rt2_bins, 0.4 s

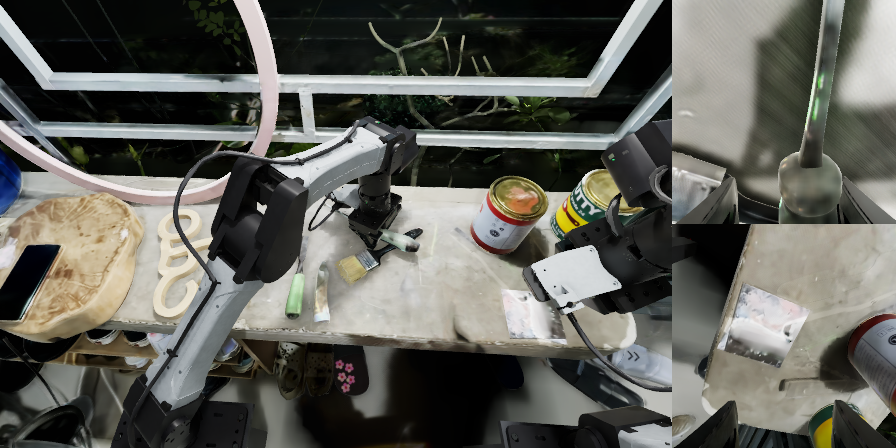R 197 -259 194, 16 4 -99, 90 40 17, 47. L 369 -5 21, -12 -8 -99, 85 -52 -6, 50. Camera -17 33 629, 56 7 -83, 6 -100 -4

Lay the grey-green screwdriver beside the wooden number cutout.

0 128 128 128 128 128 128 131 129 127 125 129 128 128 125
